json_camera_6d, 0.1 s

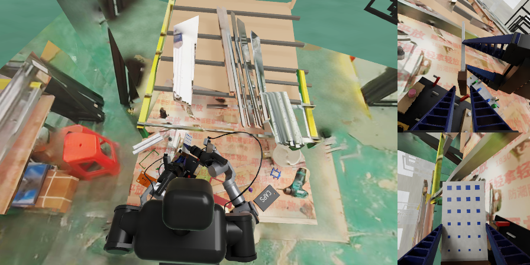R -69 85 1285, -62 -44 65, 53 37 76, 71. L -96 154 1260, 42 -62 66, 83 -3 -55, 26. Camera 1379, 1 -42 -91
{"right": {"position": [-0.069, 0.085, 1.285], "rotation": [0.575, -0.818, -0.002, 0.529, 0.369, 0.764], "gripper": 0.071}, "left": {"position": [-0.096, 0.154, 1.260], "rotation": [-0.361, -0.784, -0.506, 0.833, -0.027, -0.552], "gripper": 0.026}}

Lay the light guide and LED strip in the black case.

{"right": {"position": [-0.069, 0.084, 1.285], "rotation": [0.575, -0.818, -0.003, 0.529, 0.369, 0.764], "gripper": 0.059}, "left": {"position": [-0.099, 0.159, 1.256], "rotation": [-0.360, -0.785, -0.505, 0.832, -0.026, -0.554], "gripper": 0.026}}
